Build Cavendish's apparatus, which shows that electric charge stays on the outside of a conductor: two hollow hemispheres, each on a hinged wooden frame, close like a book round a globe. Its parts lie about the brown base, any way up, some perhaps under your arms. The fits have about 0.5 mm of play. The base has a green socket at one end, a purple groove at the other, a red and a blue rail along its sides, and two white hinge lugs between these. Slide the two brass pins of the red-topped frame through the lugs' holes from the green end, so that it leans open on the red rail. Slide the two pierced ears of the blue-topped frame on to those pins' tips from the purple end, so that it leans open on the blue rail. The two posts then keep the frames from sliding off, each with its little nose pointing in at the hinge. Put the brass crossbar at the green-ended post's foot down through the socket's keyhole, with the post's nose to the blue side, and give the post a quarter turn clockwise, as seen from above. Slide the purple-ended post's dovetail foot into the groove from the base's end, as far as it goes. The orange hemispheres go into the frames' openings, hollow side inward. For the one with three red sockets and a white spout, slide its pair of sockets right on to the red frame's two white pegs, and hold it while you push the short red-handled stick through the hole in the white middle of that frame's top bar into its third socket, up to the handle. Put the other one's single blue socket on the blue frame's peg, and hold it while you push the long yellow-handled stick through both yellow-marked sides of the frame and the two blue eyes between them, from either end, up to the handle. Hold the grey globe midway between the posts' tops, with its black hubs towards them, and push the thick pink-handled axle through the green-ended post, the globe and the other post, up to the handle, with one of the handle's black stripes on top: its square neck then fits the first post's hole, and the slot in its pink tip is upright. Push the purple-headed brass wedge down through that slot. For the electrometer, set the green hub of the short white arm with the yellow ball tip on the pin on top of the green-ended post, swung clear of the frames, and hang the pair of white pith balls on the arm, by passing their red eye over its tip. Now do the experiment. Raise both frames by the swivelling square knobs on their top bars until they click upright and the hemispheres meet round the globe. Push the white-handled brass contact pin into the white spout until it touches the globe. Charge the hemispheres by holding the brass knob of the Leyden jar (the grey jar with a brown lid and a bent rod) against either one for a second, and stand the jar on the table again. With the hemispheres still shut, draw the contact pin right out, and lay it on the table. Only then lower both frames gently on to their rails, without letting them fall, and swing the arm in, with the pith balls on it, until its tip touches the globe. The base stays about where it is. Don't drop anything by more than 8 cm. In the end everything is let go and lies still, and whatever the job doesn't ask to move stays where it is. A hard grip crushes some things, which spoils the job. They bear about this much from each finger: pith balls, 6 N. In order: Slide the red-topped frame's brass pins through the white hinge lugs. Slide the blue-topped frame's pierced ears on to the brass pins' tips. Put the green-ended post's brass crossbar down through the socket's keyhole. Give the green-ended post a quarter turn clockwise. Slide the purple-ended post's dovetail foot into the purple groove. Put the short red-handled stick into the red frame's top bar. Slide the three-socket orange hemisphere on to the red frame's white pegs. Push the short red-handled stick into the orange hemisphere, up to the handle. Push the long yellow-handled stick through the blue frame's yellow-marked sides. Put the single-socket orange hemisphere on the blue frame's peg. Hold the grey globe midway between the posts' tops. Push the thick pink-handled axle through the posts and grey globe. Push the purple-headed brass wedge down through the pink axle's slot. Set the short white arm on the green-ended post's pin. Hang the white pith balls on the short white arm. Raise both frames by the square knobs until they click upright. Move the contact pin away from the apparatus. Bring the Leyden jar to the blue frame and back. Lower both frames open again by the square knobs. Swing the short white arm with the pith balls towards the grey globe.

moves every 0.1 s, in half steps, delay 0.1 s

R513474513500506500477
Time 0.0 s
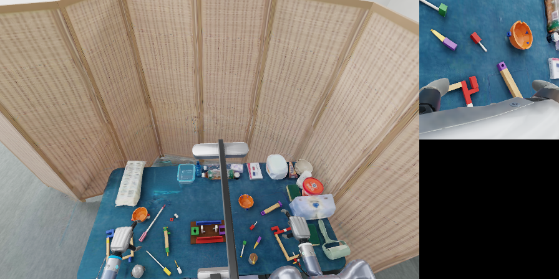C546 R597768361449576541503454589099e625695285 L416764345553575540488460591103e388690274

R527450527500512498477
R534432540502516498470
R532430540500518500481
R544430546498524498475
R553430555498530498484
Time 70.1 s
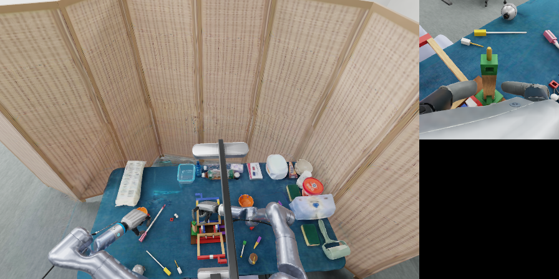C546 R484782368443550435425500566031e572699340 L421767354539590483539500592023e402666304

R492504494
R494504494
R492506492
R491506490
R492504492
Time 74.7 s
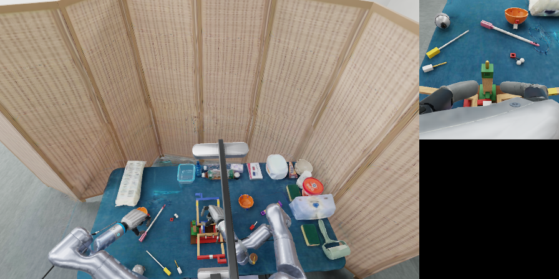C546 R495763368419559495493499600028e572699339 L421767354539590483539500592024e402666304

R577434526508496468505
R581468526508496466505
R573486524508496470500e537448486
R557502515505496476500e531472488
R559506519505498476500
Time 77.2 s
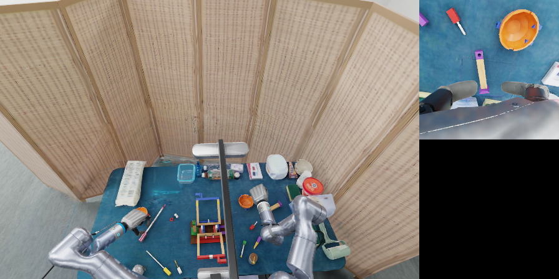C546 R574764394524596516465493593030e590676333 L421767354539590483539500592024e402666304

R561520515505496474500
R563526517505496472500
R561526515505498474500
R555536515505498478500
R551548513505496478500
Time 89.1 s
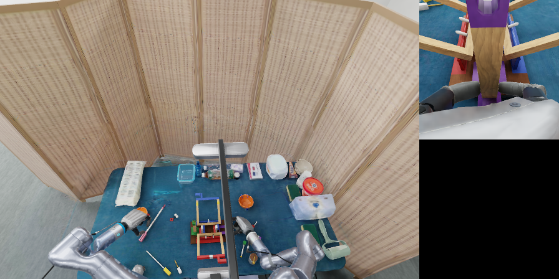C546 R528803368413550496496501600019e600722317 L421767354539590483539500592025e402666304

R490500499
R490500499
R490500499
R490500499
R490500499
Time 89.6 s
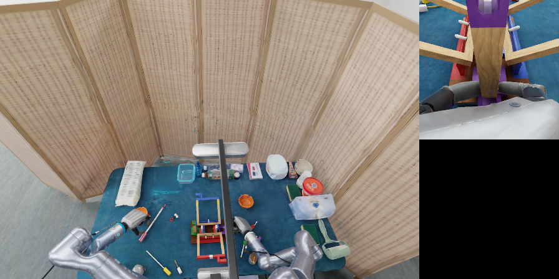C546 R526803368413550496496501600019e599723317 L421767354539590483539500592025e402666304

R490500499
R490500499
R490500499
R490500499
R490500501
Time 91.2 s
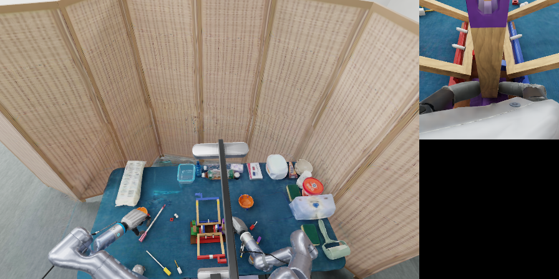C546 R521802368413549495495501600025e596725318 L421767354539590483539500592025e402666304

R502502500500500500505
hold
hold
hold
R522488501
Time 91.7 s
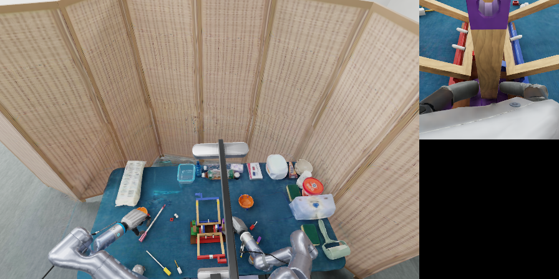C546 R521802368413549495495500600025e598723318 L421767354539590483539500592025e402666304

R544478502
R560482507507492488500
R560492507509482478500
R554498507511476475500
R550502509511474475500
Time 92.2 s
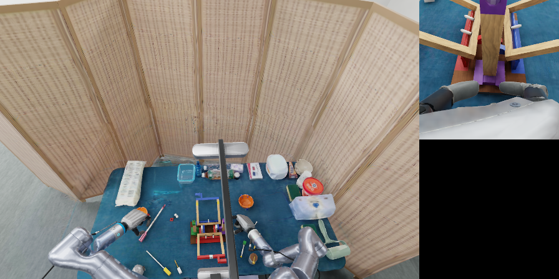C546 R533799369420559490485496599025e603715319 L421767354539590483539500592025e402666304

R548504506511476473500
R550504509513476473500
R548504508513476475500
R550504509513476473500
R548504508511476473500
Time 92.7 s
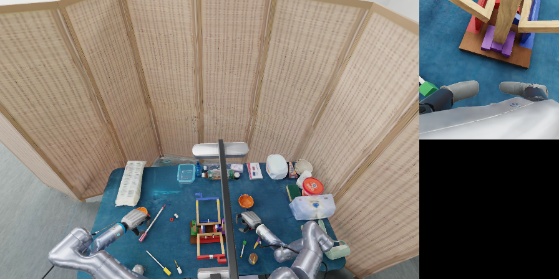C546 R545800371439577482463492593026e605706322 L421767354539590483539500592025e402666304

R548504508511474473500
R548504508513474475500
R550502509513476475500
R546502508511478475500
R538502508509482478500
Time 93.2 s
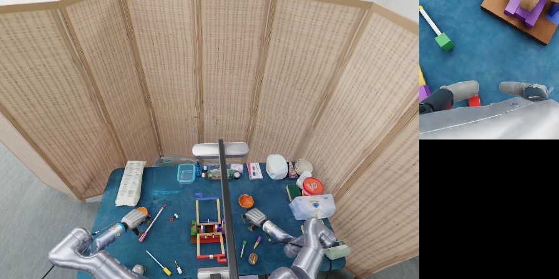C546 R557801373462590480443494582026e605701323 L421767354539590483539500592025e402666304

R530502506507484482500
R518502503505490490500
R514500503504492492500
R514500503504492492500
R516500505505492490500
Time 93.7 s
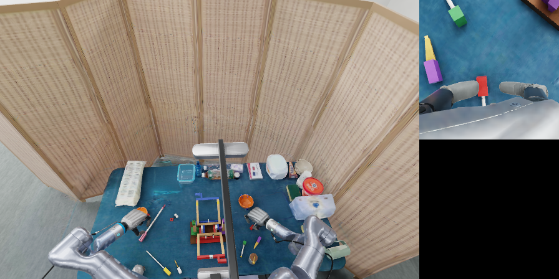C546 R562802373474595481435497576026e605698324 L421767354539590483539500592025e402666304

R516498505504492492500
R514500503504492492500
R516500505504492492500
R510500505504494494500
R506498504
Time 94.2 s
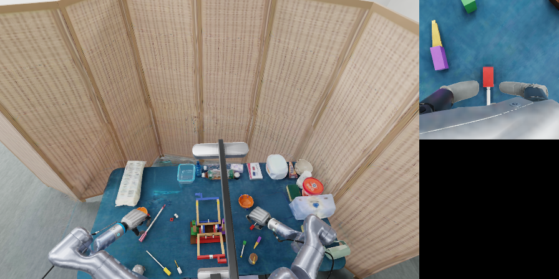C546 R565802374480597483430498572026e605698324 L421767354539590483539500592025e402666304

hold
hold
hold
R496520496
R492540494
R491540490
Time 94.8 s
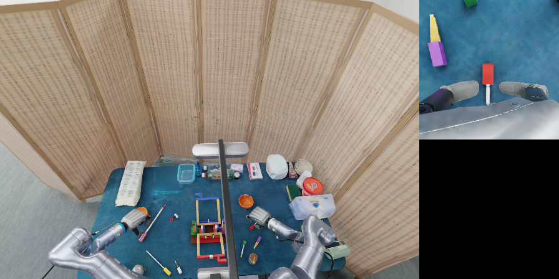C546 R565807373481597484430498571026e604700324 L421767354539590483539500592025e402666304

R494528494
R498514498500502500491
R500506500500502500491
hold
hold
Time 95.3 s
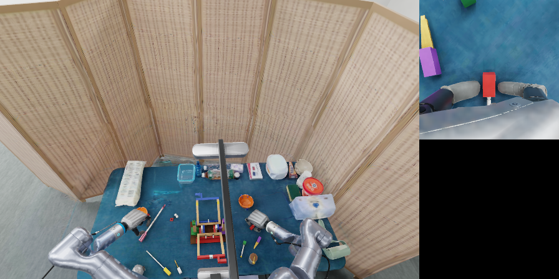C546 R564809373481597484430498572022e604704324 L421767354539590483539500592025e402666304

R500502500498500500480
R500502500498500500480
R498500500500500500489
R498500500500500500489
R498500500500500500489
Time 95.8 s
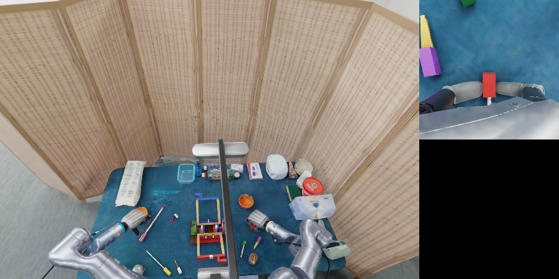C546 R564809373481597483430498572014e604703324 L421767354539590483539500592025e402666304

R500478500
R500456500
R502440504
R500440504
R500464504
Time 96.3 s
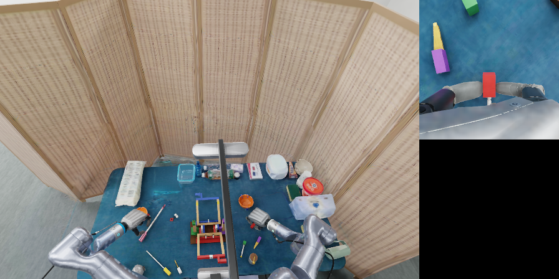C546 R564799372481597483430499572014e605696324 L421767354539590483539500592025e402666304

R500486504
hold
hold
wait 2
R481484483496492500490
R462470464492484500490
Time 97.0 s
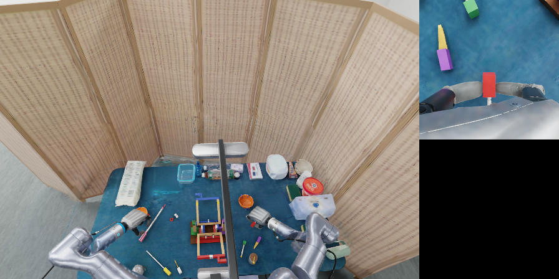C546 R563797372481596482429499571014e605691325 L421767354539590483539500592025e402666304

R458466460490482497490
R462468456490482497490
R460466456490482497490
R462468456490482497490
R460468458490482497490
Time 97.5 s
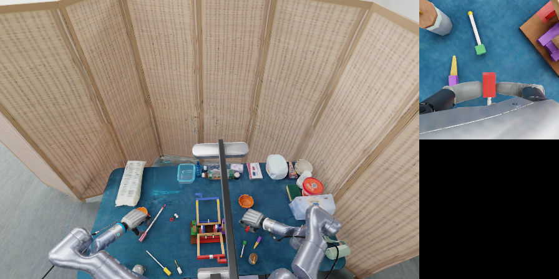C546 R552788361486595471419505558014e601679327 L421767354539590483539500592025e402666304

R460466454488480495490
R460468456490482497490
R462470458490482497490
R458474454488480495490
R460474458492480496490
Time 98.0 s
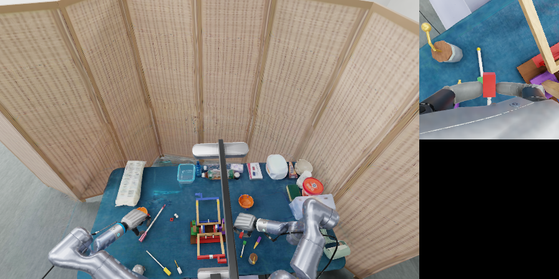C546 R541780350494592460411512543014e595669328 L421767354539590483539500592025e402666304

R458480454490480497490
R456484450488480497490
R456486452490480495490
R456490454490480495490
R452494452488478497490
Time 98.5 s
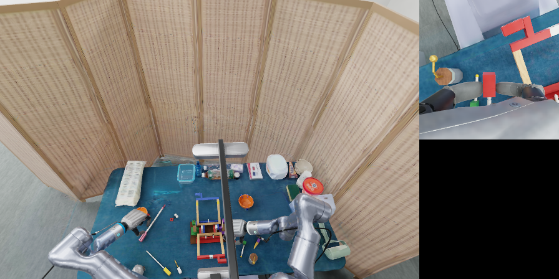C546 R530776338503587452405518527014e586663331 L421767354539590483539500592025e402666304

R452496452490478497490
R454502452490478497490
R451504447488478497490
R452504452490478497490
R454506456490478497490
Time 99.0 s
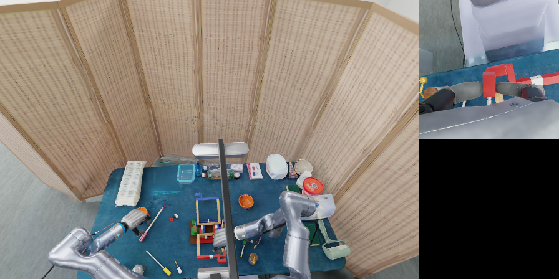C546 R517776326514582444403522507014e574663334 L421767354539590483539500592025e402666304

R458510460490480497490
R464510466492482500490
R471508473494488500490
R477510481496490500490
R481512485496492500490
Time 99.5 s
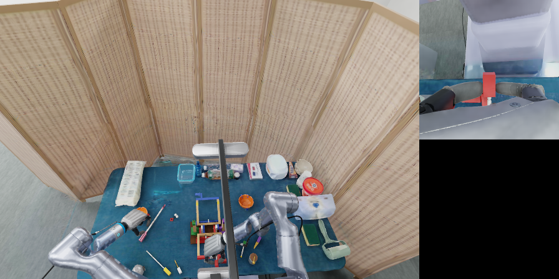C546 R509778318523578441403523493014e564666337 L421767354539590483539500592025e402666304

R485512489498492500490
R489510489498494500490
R488508491498496500490
R488506491498496500490
R488506491498494500490
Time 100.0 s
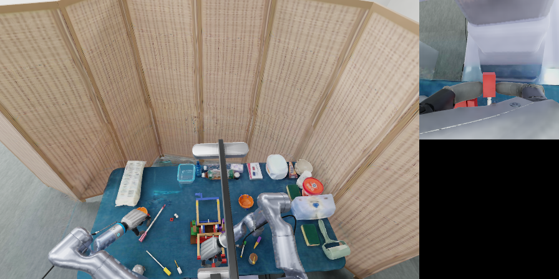C546 R506780315526576441404523487014e559668338 L421767354539590483539500592025e402666304

R488508491496494500490
R494506496
hold
hold
hold
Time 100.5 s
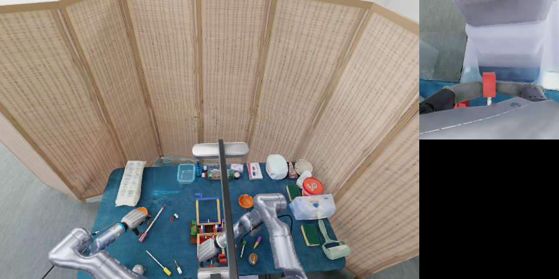C546 R504781315527576440404523485014e556670338 L421767354539590483539500592025e402666304

hold
R500502502502500498490
R500504506504500498490
R500502504
R498500502
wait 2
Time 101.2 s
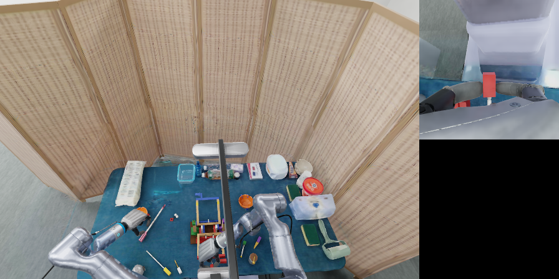C546 R505782315528576442404524485014e556670338 L421767354539590483539500592025e402666304

R498500504
R498500506
R498502504
hold
R500502502
hold
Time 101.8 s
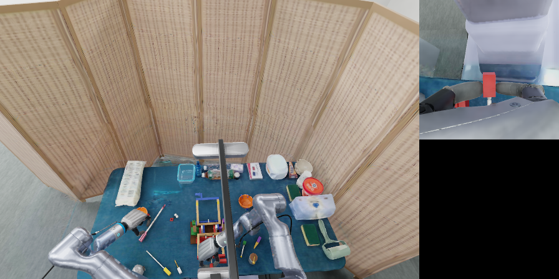C546 R504782316528576442404524486014e556670338 L421767354539590483539500592025e402666304

R502504506
R502504508
R501506512
R500500500
R500500500500500500490
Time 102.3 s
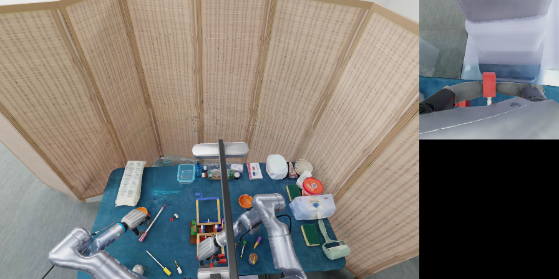C546 R504782317528576441404523485014e555670338 L421767354539590483539500592025e402666304

hold
hold
hold
hold
R502504504506500496490
R502506506512500495490
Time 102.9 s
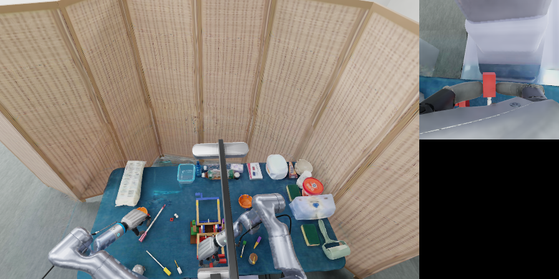C546 R504783317529577443404525485014e555670338 L421767354539590483539500592025e402666304

R501506510508500496490
R500500500500500500490
hold
hold
hold
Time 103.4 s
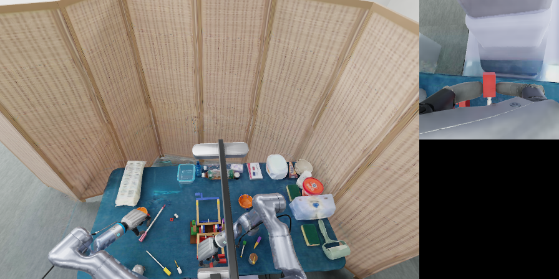C546 R504783317529578445404525485014e555669338 L421767354539590483539500592025e402666304

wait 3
R500500502498502498490
R500502506496502498490
R499504510496500498490
R499504510496500498490
R500504506
R500500500
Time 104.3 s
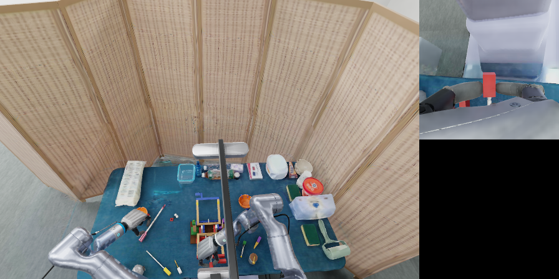C546 R504783318529575441405526485014e553670338 L421767354539590483539500592025e402666304

hold
hold
hold
hold
R500502504494502502490
R498502508490504503490
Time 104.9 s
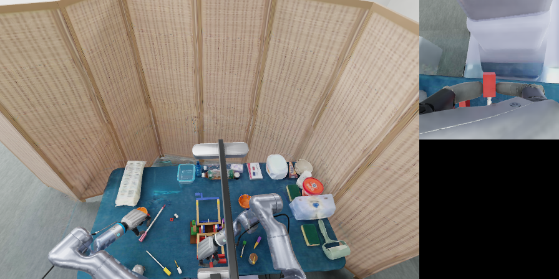C546 R504783318529574439404525485014e553670338 L421767354539590483539500592025e402666304

R500502508494500504490
R500500500500500500490
R500500500
hold
hold
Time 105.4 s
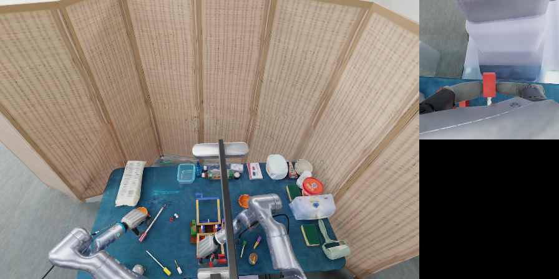C546 R504783318528573438404524486014e553671338 L421767354539590483539500592025e402666305

hold
R500500502500498502517 L483520515505504516500
R500500500500500502517 L466538530508508530500
R500500500500500500513 L464546538508508534500
L464546540508510534500
R495482518 L466546538508510534500
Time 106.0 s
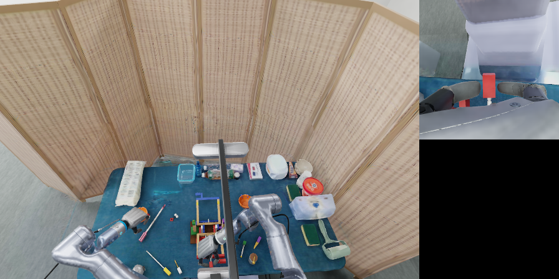C546 R504783318528573438404524485021e554670338 L414776361515598488545504589025e403669308

R490466532500502500500 L464546538508510534500
R518468543506512502500 L466548536508508532500
R550480539508520502500 L464548538508508534500
R543492522504516500500 L483530523505504518500
R541494520504518500500 L487524519503504514500
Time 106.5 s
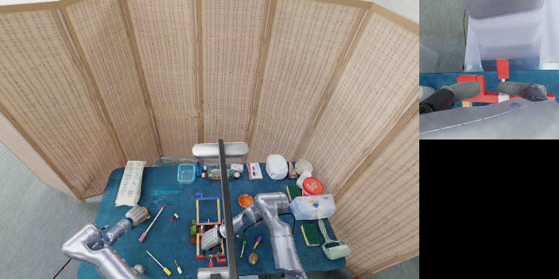C546 R509777326521576438403523495021e560665337 L405787370486599495549512586025e404678313

R553490525506524502500 L475530527507508524500
R555492527506524500500 L477532523505506522500
R555494525506524500500 L481532525505506520496
R561494527506526502500 L475534529507506524500
R557494525504524500500 L479530525507506520500
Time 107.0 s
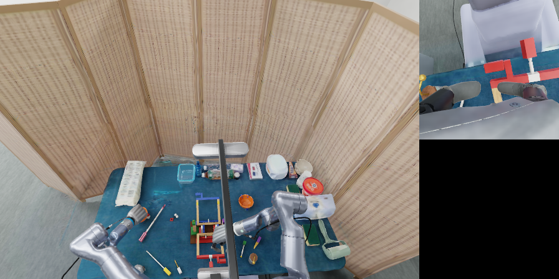C546 R522775332508580440403521515021e574662334 L398794376464593502551518584025e405684315

R557494523506524502500 L491518512504502508500
R561492527508526502500 L498506502
R557494525504524502500
R555494525506524502500
R563494527508526502500
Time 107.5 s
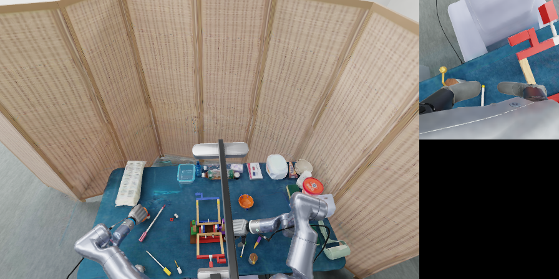C546 R536774339495583445408518535021e587661329 L397796378461592504552518584025e405688316

R557494523506524500500
R557494523506522502500
R561492525508526502500
R559494525506524500500
R555492525506524502500
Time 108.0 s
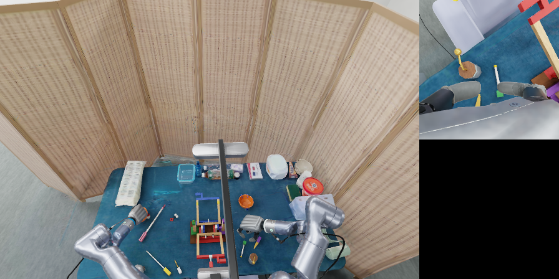C546 R551772345483586452418514555021e596660323 L397796378461592504552518584025e405688316

R563492527508524502500
R561496525506524500500
R557496525508522502500
R561492527508524502500
R559494525506524500500
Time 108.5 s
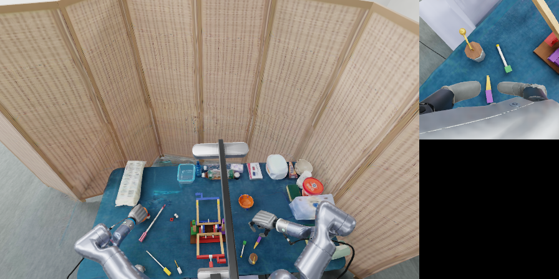C546 R565770352473588462430509571021e602661319 L397796378461592504552518584025e405688316

R557494525508524500500
R559494525508522502500
R555494525506522502500
R531496514504512500500
R526496509504510500500e513502487
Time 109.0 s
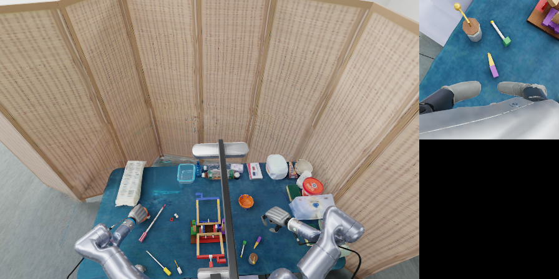C546 R577769357466590472443504582021e607662315 L397796378461592504552518584025e405688316

R527496513504510500500
R529496514504512500500
R521496511504508500500
R518498509502506500500
R514498509502506502500
